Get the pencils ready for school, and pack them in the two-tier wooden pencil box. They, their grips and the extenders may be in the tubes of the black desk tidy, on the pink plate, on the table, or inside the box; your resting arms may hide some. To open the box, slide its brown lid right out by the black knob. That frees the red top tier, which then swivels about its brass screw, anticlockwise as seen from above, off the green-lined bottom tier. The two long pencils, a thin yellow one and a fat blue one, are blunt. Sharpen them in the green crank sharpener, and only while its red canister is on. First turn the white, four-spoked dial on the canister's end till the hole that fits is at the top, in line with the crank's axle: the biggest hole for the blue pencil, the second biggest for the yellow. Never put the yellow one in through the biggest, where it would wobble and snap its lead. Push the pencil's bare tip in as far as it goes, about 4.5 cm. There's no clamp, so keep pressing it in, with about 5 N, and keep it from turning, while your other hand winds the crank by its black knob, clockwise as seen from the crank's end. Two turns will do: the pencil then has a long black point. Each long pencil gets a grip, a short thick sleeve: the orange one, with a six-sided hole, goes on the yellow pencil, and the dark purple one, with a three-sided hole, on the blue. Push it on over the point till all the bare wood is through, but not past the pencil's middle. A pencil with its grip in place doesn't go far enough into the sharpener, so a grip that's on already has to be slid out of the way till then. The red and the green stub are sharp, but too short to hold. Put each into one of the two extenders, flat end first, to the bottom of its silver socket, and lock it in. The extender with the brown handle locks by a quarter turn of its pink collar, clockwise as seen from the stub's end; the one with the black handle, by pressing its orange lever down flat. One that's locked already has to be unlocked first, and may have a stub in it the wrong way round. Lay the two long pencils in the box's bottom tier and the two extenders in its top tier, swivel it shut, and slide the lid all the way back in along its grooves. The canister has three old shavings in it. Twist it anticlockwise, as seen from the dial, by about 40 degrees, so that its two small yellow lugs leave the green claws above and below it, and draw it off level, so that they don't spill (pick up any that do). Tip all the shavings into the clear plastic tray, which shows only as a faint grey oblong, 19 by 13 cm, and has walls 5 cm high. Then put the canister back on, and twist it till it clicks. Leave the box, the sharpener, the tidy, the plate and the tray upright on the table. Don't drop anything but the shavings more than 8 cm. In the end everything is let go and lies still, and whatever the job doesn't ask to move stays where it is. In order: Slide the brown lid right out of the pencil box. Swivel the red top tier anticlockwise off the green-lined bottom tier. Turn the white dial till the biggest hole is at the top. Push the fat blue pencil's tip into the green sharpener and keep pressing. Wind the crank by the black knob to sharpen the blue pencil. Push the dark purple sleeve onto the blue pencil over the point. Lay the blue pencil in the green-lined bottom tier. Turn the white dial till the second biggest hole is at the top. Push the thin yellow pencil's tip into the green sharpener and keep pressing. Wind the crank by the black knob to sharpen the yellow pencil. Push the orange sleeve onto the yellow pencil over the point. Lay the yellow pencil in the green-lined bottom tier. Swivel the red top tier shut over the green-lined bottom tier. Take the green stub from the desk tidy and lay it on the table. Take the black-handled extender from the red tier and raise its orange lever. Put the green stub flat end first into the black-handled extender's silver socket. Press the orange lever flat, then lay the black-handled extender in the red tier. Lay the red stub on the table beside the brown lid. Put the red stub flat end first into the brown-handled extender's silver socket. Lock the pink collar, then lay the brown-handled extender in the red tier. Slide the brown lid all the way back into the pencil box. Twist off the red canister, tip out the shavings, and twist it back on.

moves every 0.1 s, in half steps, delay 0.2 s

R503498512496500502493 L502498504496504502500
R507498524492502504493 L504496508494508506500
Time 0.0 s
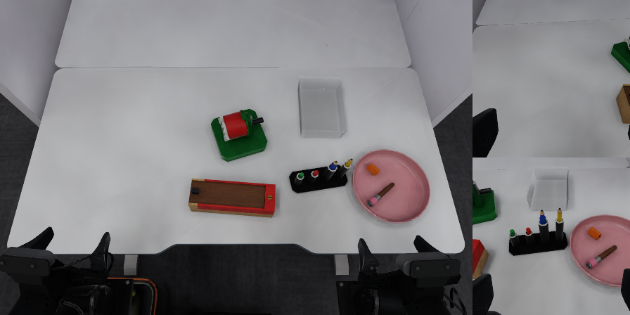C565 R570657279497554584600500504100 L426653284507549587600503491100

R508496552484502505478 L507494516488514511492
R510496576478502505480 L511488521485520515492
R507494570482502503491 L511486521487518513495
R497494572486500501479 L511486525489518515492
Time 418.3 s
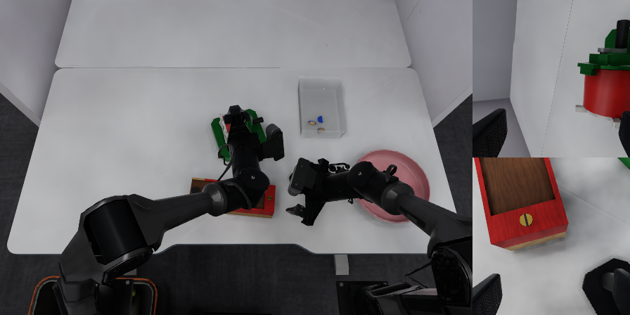C565 R535698315453587516533500594086 L500674354490545589514589457086

hold
hold
hold
hold
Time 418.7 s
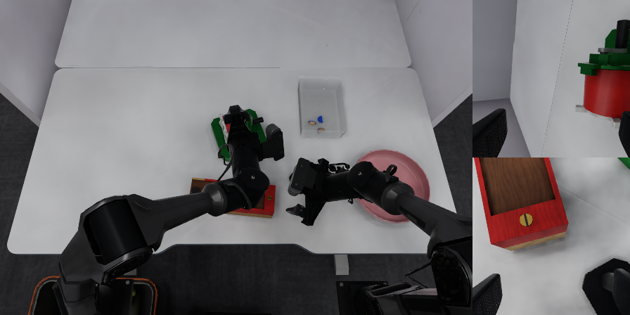C565 R535698315453587516533500594086 L500674354490545589514589457086

done
